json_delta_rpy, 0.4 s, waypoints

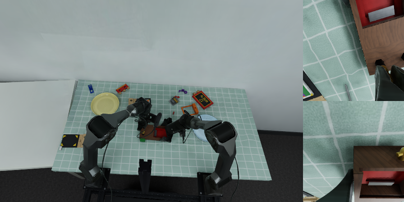R 260 -40 20, 1 50 -86, -100 3 1, 86. L 285 70 71, -1 -1 -100, -94 33 1, 13. Camera -141 30 1025, 53 1 -85, 6 -100 3

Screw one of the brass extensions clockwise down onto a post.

{"right": {"position": {"x": 1.4, "y": -0.9, "z": -0.2}, "rotation": {"roll": -0.2, "pitch": -0.3, "yaw": 0.1}, "grip": 0.80}, "left": {"position": {"x": 2.6, "y": 1.4, "z": 4.1}, "rotation": {"roll": 0.5, "pitch": -0.5, "yaw": -21.1}, "grip": 0.29}}
